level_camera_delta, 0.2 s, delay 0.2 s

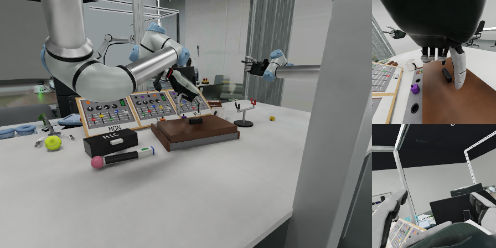R 475 3 1702, -92 -37 9, -2 27 96, 94, tips 37 78 213, 34 190 206, 11 102 144, -14 105 142, -31 108 141. L 8 255 998, 0 100 0, 92 0 39, 95, tips -38 68 219, -41 181 214, -14 98 148, 10 103 143, 26 109 141. Camera 398, 0 31 95, 100 0 0

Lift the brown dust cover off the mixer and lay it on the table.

L512505502500500500500
